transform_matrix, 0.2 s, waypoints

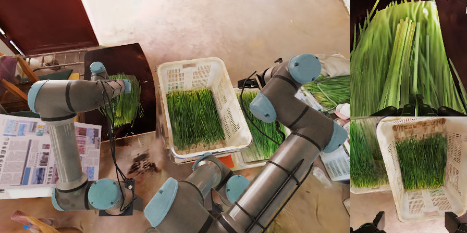R 377 -326 606, 47 3 -88, -1 100 3, 88. L 658 409 104, 0 0 -100, -24 97 0, 6. Camera -97 8 1248, 47 -3 -88, -2 -100 2
right matrix: -0.881 -0.011 0.473 0.377 0.005 0.999 0.033 -0.326 -0.473 0.031 -0.880 0.606; gripper: 0.088
left matrix: -0.970 -0.241 0.003 0.658 -0.241 0.970 0.003 0.409 -0.004 0.002 -1.000 0.104; gripper: 0.006

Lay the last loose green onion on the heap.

left matrix: -0.970 -0.242 0.002 0.671 -0.242 0.970 0.004 0.454 -0.003 0.003 -1.000 0.070; gripper: 0.007
